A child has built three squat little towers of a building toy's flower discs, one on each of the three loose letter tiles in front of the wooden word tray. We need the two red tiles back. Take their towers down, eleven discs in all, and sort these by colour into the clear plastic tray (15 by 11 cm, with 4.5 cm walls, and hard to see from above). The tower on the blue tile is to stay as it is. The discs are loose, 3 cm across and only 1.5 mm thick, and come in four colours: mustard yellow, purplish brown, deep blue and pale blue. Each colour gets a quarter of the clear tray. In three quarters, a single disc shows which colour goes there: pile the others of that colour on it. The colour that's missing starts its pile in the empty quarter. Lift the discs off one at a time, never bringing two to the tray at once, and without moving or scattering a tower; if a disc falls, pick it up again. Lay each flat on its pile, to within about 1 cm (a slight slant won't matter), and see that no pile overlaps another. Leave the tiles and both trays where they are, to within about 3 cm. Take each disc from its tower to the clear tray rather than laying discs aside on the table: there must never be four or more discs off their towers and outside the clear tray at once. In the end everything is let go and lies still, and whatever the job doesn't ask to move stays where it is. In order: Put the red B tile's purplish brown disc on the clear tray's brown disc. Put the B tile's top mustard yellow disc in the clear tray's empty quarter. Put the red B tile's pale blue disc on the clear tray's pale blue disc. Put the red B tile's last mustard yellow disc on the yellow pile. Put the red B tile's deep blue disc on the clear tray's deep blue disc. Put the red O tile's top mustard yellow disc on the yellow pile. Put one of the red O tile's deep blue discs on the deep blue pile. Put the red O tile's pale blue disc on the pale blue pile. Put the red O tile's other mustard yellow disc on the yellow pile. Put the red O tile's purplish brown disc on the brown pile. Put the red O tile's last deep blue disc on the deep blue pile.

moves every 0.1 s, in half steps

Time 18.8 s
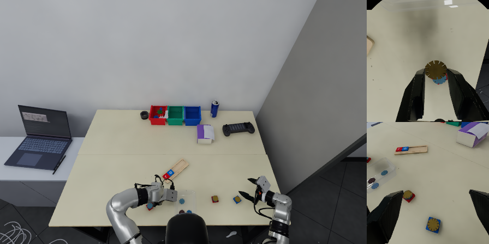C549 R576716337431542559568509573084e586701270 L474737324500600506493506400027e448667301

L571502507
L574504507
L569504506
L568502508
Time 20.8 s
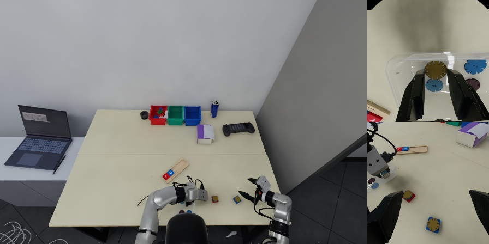C549 R576716337431542559568509573084e586701270 L510749328501600505496505400027e480682309

L501518501
L501512501
L501506501
L499504501
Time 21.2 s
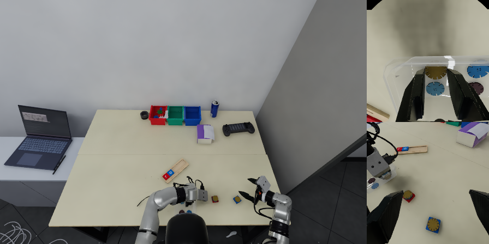C549 R576716337431542559568509573084e586701270 L510751329501600506496506400027e480683309

L499504499
L499504499
hold
hold
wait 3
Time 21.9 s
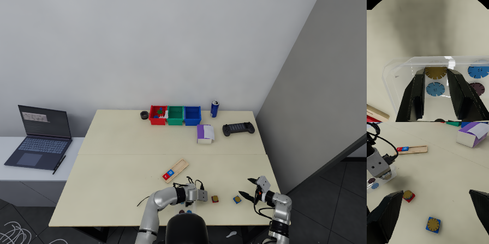C549 R576716337431542559568509573084e586701270 L510751329501600506496506400027e480683309

L500500500499500499514
L500500500499500499509
L500500500500500500505
hold
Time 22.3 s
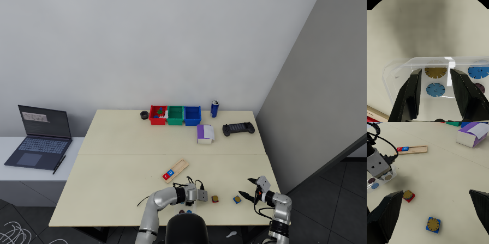C549 R576716337431542559568509573084e586701270 L510751329501600506496506400037e480683309

hold
hold
L500466500
L500432500
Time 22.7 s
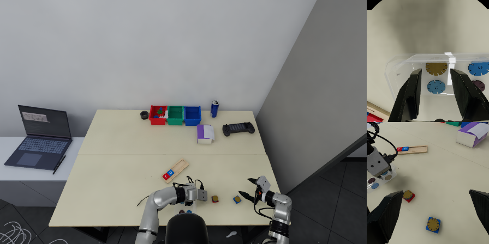C549 R576716337431542559568509573084e586701270 L509748330500600507495507400037e479682309

L490422496499500499508
L477434489497498500508
L452464484497498500505
L436482483
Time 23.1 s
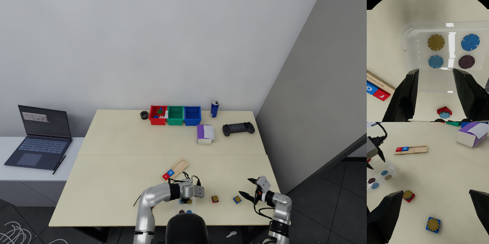C549 R576716337431542559568509573084e586701270 L503739329499600507497507400044e473674309

L436496485
L436500483
L430502483
L435502484
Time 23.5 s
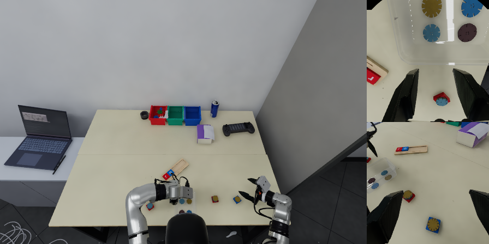C549 R576716337431542559568509573084e586701270 L491738327500600506498506400044e461672308

L435502484
L432502487
L433502488
L435504487
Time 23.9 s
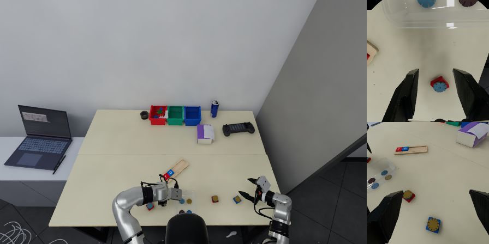C549 R576716337431542559568509573084e586701270 L477738325500600506498506400044e449670303

L431504488e440500461
L432502490e444502460
L439510491
L450514494501506499500
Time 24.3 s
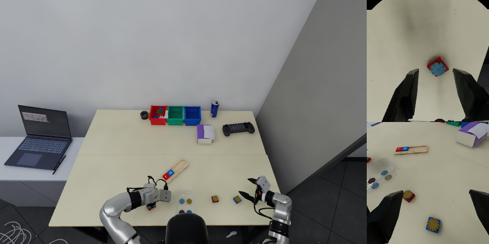C549 R576716337431542559568509573084e586701270 L466739324500600507498507400044e441670297

L462514493
L479522496
L490528499
L493532499
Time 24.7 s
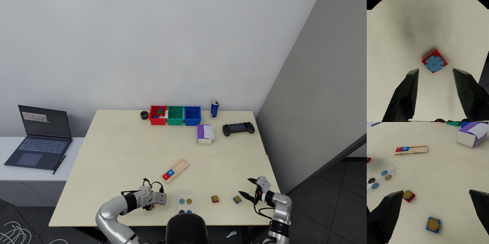C549 R576716337431542559568509573084e586701270 L460743322500600506497506400044e437672294

L496524504
L497520503
L497518503
L497518500
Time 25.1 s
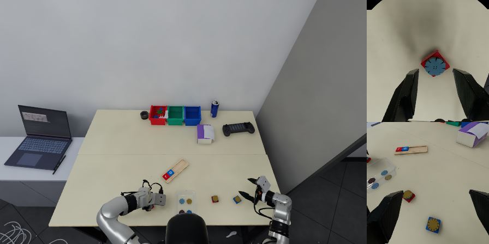C549 R576716337431542559568509573084e586701270 L459746322500600506496506400044e437673295

L497516500
L499516501
L500512503
L500506503
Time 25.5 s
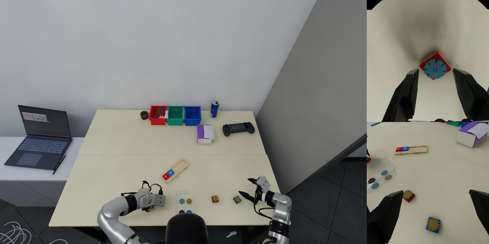C549 R576716337431542559568509573084e586701270 L458749322500600506496506400044e437675295

hold
hold
hold
L501500501500500500478
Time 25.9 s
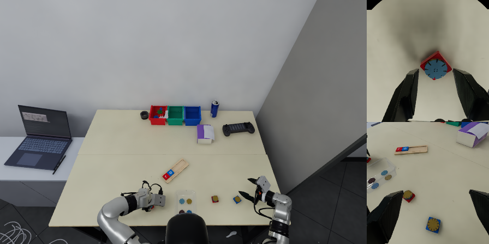C549 R576716337431542559568509573084e586701270 L458749322501600506496506400040e437675295

L500500500500500500478
L501500499500500500487
L501500499500500500495
L500502500
